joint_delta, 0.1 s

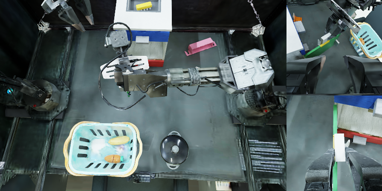R joints 6 35 -39 -46 87 82, 87 91 226, 70 18 -69, 25 -97 0, 15. L joints 58 -11 2 -48 102 71, 148 200 342, -49 -54 -68, -85 47 24, 34. Camera -244 3 777, 34 2 -94, 3 -100 -1

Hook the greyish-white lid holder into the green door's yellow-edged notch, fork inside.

R490527448515524484485 L500500500500500500501
